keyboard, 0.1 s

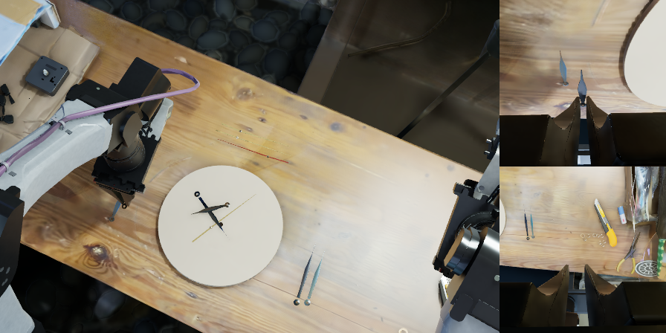R 236 790 191, 15 88 45, 94 1 -34, 16. L -189 1053 343, 1 100 2, 95 0 -33, 6. Camera 1111, 0 94 35, 100 0 0

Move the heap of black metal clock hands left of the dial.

L> f4 s1 x5
